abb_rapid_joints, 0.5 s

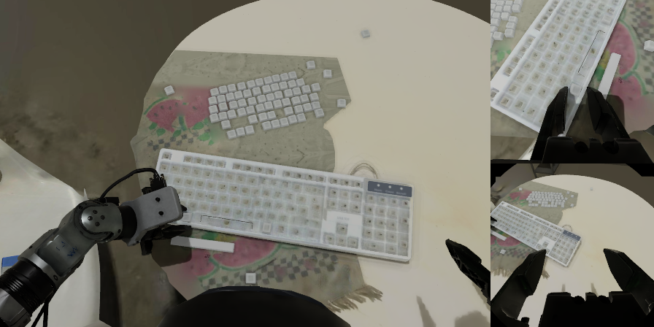R joints -9 -46 -47 -40 9 80 76, 240 -264 190, 71 36 -61, 43 -90 -4, 82. L joints -30 70 -40 -2 -33 11 -38, 265 139 23, 30 -64 -71, -93 -35 -7, 26. Camera 96 17 699, 38 4 -92, 10 -100 0
T_ROB_R: MoveAbsJ [-8.6,-46.4,-46.8,-39.8,8.7,80.1,76.1], vmax, fine, tool0;
T_ROB_R: g_MoveTo 81.8;
T_ROB_L: MoveAbsJ [-30.1,69.7,-40.0,-2.2,-33.2,10.8,-38.4], vmax, fine, tool0;
T_ROB_L: g_MoveTo 25.9;

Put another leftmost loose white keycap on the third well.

T_ROB_L: MoveAbsJ [-33.6,73.6,-36.4,-10.8,-41.2,23.2,-34.5], vmax, fine, tool0;
